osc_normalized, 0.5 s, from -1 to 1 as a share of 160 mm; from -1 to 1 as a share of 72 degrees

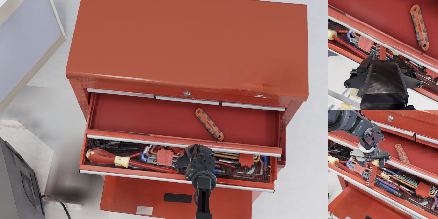R 238 12 192, 34 14 -93, 40 -91 1, 37. Camera -112 57 1305, 39 2 -92, 6 -100 0

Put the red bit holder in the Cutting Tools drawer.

[-0.033, -0.016, -0.114, -0.006, 0.018, -0.018, -0.49]
